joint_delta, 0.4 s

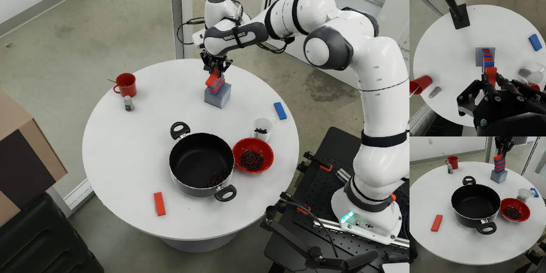R joints -27 43 11 -86 -11 127 -105, 673 -222 203, -1 0 -100, -100 -7 1, 29. Camera 170 679 1243, 30 -48 -82, -85 -53 1

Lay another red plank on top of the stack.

R502506499507499502501471
